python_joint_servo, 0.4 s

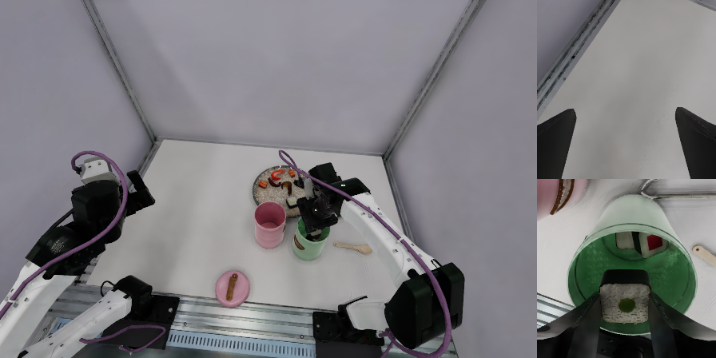R joints 24 79 68 -60 -1 -2, 244 -191 164, 27 17 -95, 44 -90 -3, 40. L joints -19 36 52 -41 -42 -22, 225 337 297, 85 41 -32, 45 -89 7, 89. Camera -113 -68 834, 62 4 -78, 9 -100 2
right.servo_j([0.413, 1.371, 1.188, -1.047, -0.026, -0.043])
right.gripper.move(0.040)
left.servo_j([-0.339, 0.624, 0.910, -0.722, -0.726, -0.382])
left.gripper.move(0.089)

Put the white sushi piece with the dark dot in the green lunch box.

right.servo_j([0.413, 1.381, 1.041, -0.844, 0.015, -0.021])
right.gripper.move(0.001)
